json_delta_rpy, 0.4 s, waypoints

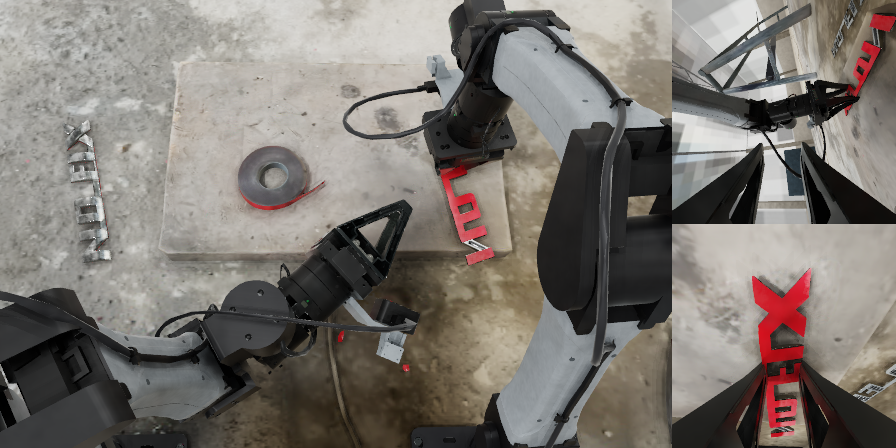R 366 -204 14, -1 0 -100, 19 -98 0, 36. L 232 -95 149, 67 -74 11, 27 10 -96, 41. Camera 2 2 700, 37 -6 -93, -2 -100 6

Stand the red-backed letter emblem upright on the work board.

{"right": {"position": {"x": -10.6, "y": -7.0, "z": 62.3}, "rotation": {"roll": 2.5, "pitch": -2.0, "yaw": -22.8}, "grip": 0.25}, "left": {"position": {"x": 0.0, "y": 0.0, "z": 0.3}, "rotation": {"roll": -0.1, "pitch": 0.0, "yaw": 0.0}}}
